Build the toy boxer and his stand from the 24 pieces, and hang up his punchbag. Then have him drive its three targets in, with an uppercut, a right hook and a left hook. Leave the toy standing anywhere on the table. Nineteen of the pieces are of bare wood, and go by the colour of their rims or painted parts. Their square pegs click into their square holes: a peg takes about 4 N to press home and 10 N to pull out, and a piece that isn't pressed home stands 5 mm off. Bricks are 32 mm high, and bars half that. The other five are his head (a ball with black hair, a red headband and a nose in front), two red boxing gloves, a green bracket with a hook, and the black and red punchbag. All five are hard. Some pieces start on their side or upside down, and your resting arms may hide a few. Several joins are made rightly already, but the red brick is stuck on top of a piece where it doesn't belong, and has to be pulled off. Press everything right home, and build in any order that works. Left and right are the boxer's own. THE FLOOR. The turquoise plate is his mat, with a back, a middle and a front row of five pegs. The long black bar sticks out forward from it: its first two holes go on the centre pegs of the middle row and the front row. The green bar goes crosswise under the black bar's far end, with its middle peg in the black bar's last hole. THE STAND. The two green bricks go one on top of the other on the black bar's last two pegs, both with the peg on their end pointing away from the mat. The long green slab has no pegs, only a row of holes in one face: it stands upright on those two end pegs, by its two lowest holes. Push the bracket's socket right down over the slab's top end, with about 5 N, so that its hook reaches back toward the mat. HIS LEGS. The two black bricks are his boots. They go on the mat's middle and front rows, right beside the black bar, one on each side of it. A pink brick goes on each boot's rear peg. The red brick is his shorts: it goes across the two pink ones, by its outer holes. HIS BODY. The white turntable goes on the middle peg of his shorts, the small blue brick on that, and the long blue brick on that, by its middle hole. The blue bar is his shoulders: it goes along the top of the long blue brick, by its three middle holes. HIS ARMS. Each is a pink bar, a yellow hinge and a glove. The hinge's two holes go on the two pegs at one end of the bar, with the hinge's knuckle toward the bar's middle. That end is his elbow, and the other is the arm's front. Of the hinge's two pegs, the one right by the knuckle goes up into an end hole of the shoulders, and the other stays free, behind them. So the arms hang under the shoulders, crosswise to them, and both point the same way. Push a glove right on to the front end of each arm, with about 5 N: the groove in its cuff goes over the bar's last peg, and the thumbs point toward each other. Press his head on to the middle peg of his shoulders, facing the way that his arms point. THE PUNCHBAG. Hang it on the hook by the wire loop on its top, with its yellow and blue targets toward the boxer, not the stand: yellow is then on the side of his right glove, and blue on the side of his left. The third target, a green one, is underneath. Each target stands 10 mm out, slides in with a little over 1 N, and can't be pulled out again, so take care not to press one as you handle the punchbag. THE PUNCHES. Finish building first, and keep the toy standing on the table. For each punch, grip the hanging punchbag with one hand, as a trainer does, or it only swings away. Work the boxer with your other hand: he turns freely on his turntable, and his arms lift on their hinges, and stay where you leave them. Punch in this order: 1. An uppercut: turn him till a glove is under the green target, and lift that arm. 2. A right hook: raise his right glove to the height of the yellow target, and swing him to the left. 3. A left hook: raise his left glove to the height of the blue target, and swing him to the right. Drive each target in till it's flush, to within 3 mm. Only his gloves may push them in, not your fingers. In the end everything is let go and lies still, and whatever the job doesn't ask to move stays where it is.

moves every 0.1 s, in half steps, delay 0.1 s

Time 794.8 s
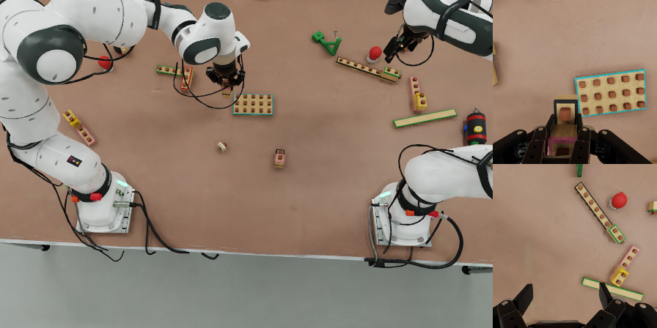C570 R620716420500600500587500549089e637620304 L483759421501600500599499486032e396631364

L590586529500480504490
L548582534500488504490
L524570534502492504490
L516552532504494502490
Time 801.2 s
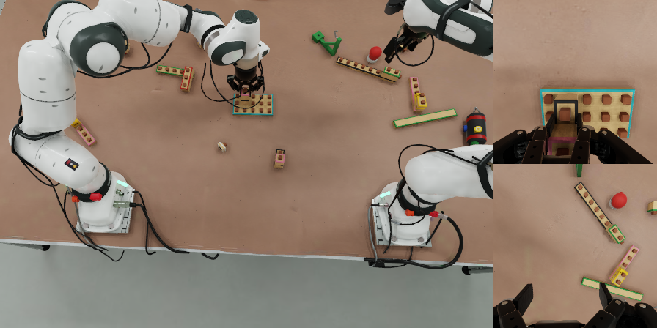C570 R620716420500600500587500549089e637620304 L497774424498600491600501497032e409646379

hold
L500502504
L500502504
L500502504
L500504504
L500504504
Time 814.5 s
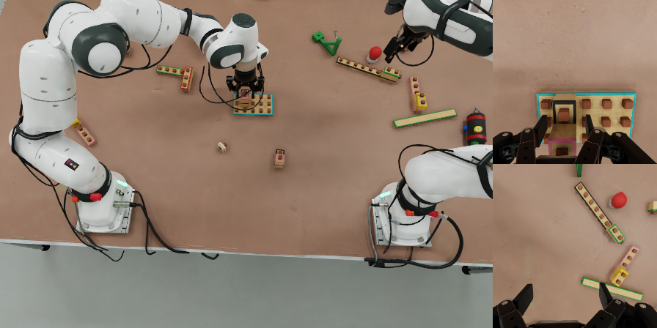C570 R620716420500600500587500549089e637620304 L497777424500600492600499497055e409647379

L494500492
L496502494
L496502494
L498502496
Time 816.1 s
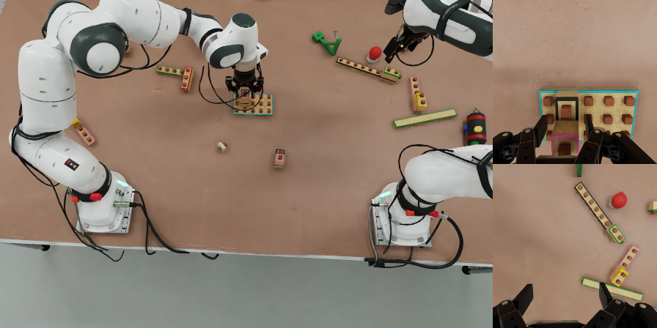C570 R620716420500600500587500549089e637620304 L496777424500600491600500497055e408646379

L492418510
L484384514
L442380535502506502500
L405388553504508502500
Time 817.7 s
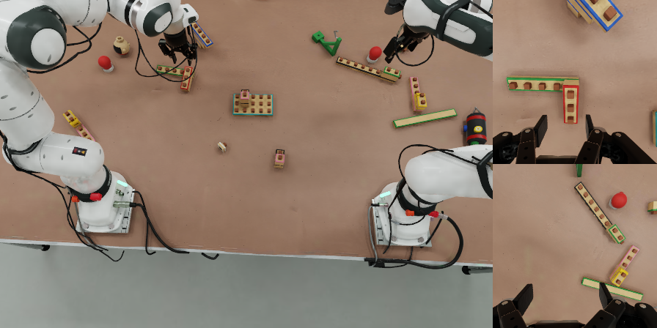C570 R620716420500600500587500549089e637620304 L437759450499600497599500483055e383628367

L508530514
L508524518
L508518520
L506514520504504502500
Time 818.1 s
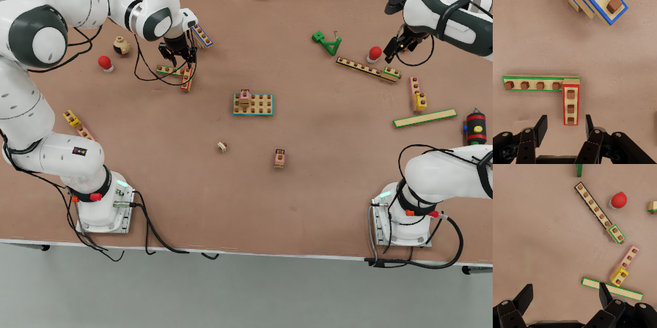C570 R620716420500600500587500549089e637620304 L436762449500600497598499483055e383629368

L506512520504504502500
L506512520504504502500
L506512520504504502500
L504510520504504502500
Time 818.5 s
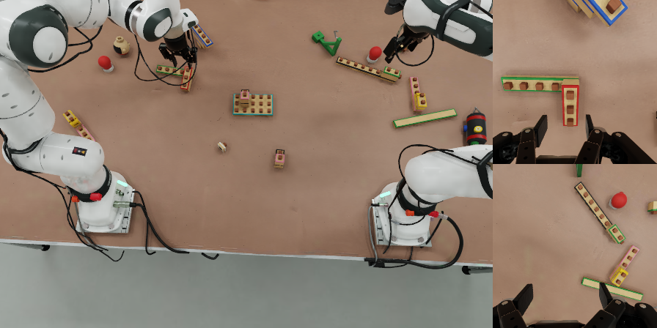C570 R620716420500600500587500549089e637620304 L437763449500600497598499482055e383629368

L504508516
L504504514
L502500512
L502498508
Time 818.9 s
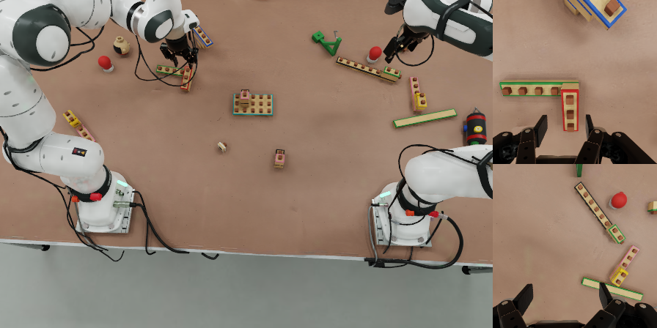C570 R620716420500600500587500549089e637620304 L437765451500600498598500480055e384630370

L500496502
hold
L498498496
L498498496
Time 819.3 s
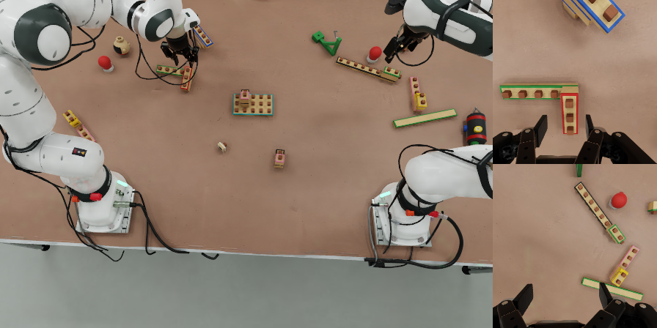C570 R620716420500600500587500549089e637620304 L437764452500600499598500480055e384630370

L498498496
L498498496
L498498496
L498498496
L498498496
L498498496
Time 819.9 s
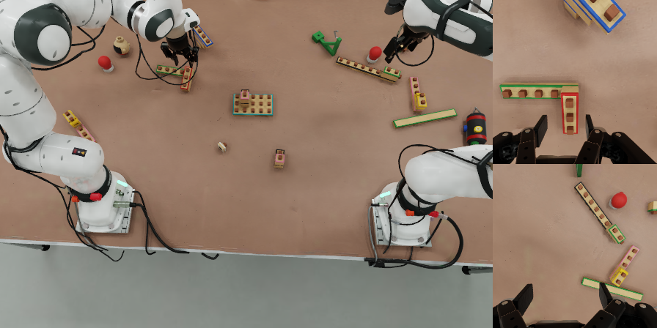C570 R620716420500600500587500549089e637620304 L437764452500600499598500481055e384630370

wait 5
L502508500
L504518500
L504538500
L506558502500502500500
L506572502
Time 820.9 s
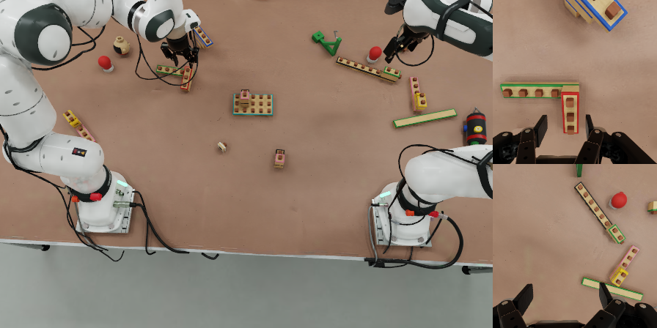C570 R620716420500600500587500549089e637620304 L437765451498600498598501481055e384631371

L506580504
L506576506
L504566506
L504550506
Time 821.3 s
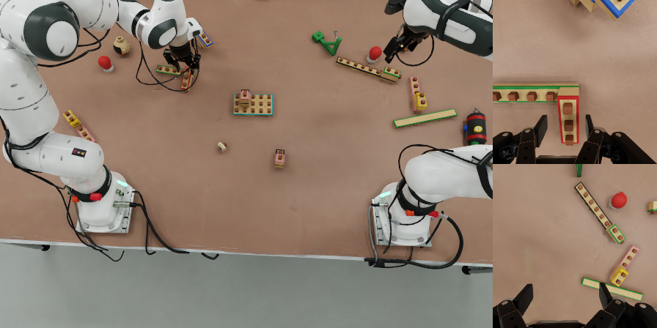C570 R620716420500600500587500549089e637620304 L437773450498600498598502480055e385634375

L504536508
L504522508
L506516510
L506512510
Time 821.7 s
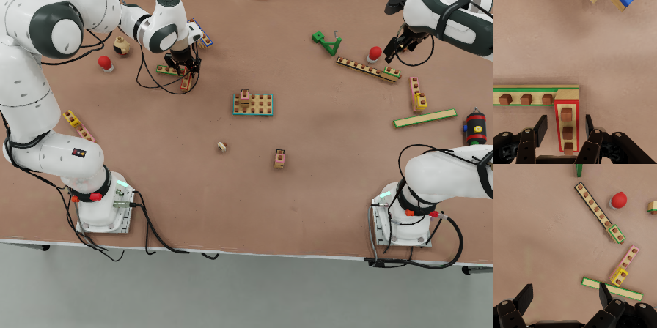C570 R620716420500600500587500549089e637620304 L437778450498600497598502480055e386636378

L506512510
L504512510
L504512510
L504512508
L502512504
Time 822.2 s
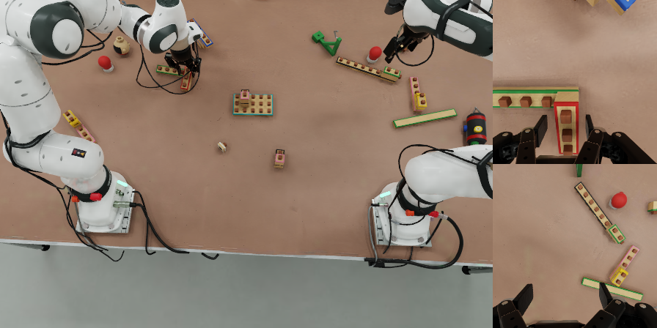C570 R620716420500600500587500549089e637620304 L437779451499600498598501480055e386636378

L502508502500500498460
L502504500500500500460
L500498500500500500460
L500496502500500500464
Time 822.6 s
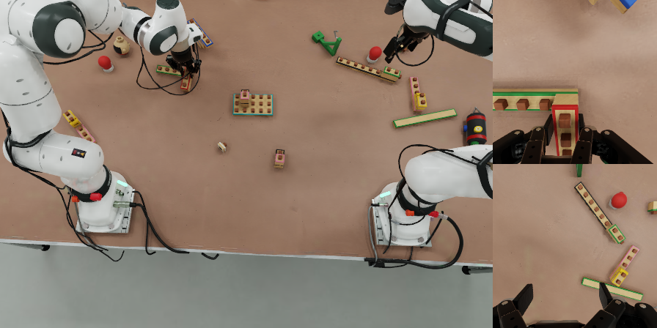C570 R620716420500600500587500549089e637620304 L438780451499600498598500480036e386637379

L500496502500500500469
L500496502500500500469
L500496502500500500469
L500496502
hold
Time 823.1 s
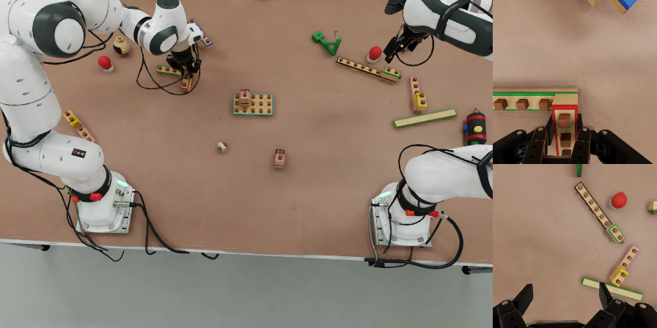C570 R620716420500600500587500549089e637620304 L438780451499600499598500480032e386637379

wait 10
L498492498
L500488498
L500466498
L502444498
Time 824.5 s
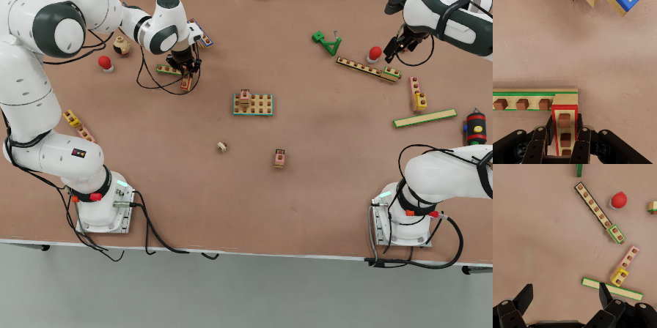C570 R620716420500600500587500549089e637620304 L438780452499600498598501480032e386636379

L522402496502526498490
L542368494502548498490
R488510506500504502470 L580362491504580496490
R476518512500510504470 L606372489506598496490
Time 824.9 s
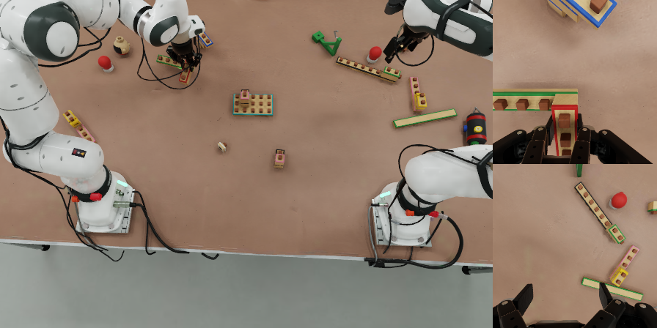C570 R620716420500600500587500549089e637620304 L439771453497600500596502471032e385634375

R446542527500532512471 L624406487506610498490
R424564541498552518487 L630438489504616500490
R408582549492576524500 L626466495506618504490
R405592551488590530500 L624484503508620506490
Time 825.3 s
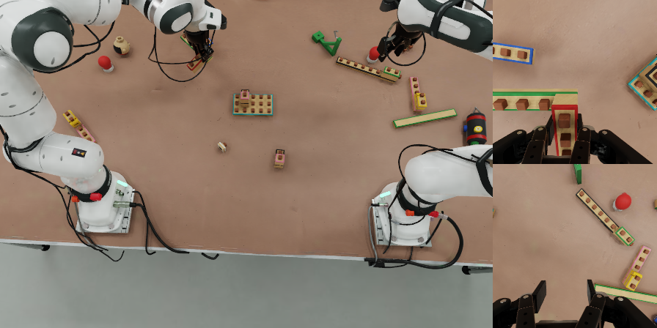C570 R612720423492600501594507534059e635619309 L458751451499600506562505422032e387630368

R409592551482598532500 L626498507508620508490
R414586549478600534500 L628506509506622510490
R420578545472600534500 L628512509506622512490
R420570545470598534500 L630514511506620512490
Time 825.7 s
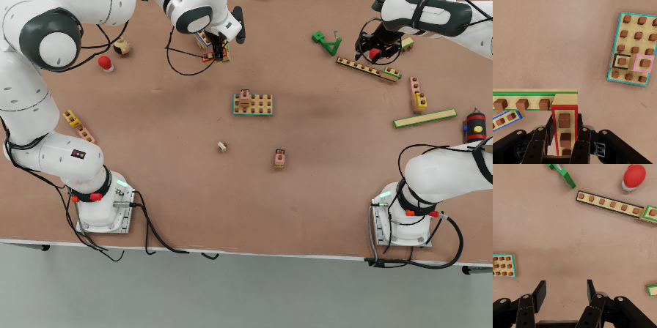C570 R598732430474597500595526485059e633619322 L474748450499599512505512401032e391633372

R420566545464598534500 L632518511506620514490
R418564547460596534500 L634520509506620516490
R418568547454594534500 L640526509506620518490
R416572549450590535500 L646532507506620518490
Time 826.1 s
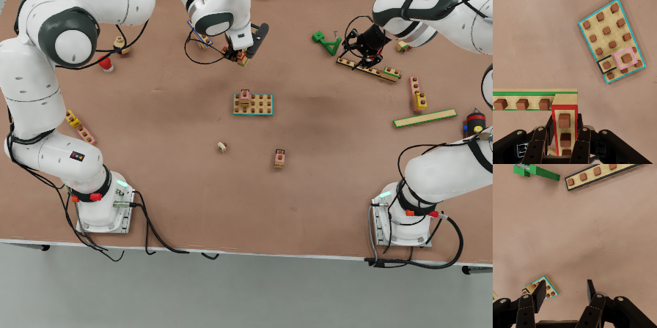C570 R585741435455589501569535437059e630620334 L491749450499598518445514417032e398640379

R412580549444588535500 L650546506506618520490
R409586551440586535500 L654560506506616522490
R403596551440578533500 L642582507504604520490
R396602549440570529500 L632600507504592518490
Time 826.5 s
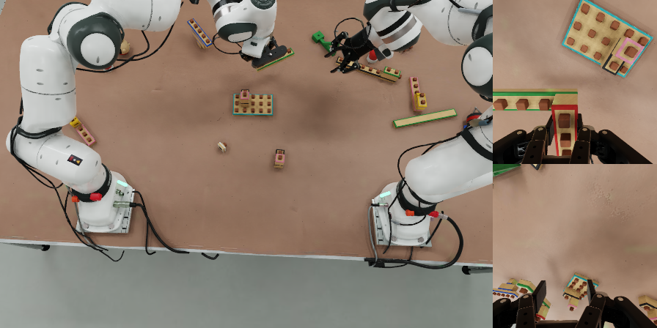C570 R572751441438578502526523406059e627624348 L510754450499597524407508464032e408652384

R412592539456550520500 L598602507502568514490
R428580529468532510500 L566598509500550510490
R452558518484518504500 L540574512500530504490
R468536512492510500500 L524550512500518500490
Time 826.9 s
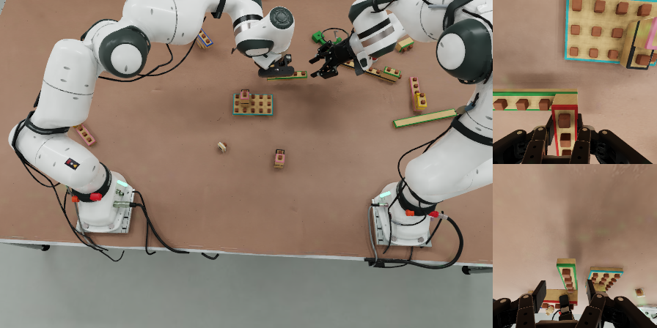C570 R559764445429570501501503400059e622632363 L522768449499597525400500497032e418665388

R480520508496506498500 L520526510500512498490
R490512504498504496500 L522514506500510496490
R494508502498504496500 L524508502500508496490
R498508500498504496500 L524508500500508496490
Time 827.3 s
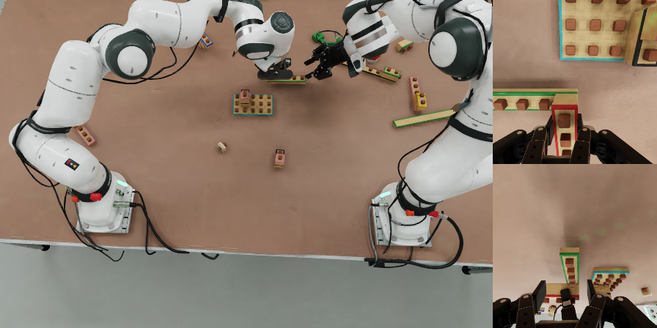C570 R556767446428570501499501400059e621635366 L522772451498597525400498500032e419669389

R500510500498504496500 L522508500500506496490
R500510500498504496500 L522510500500506496490
R500510500498504496500 L522510500500506496490
R500508498 L522510500500506496490
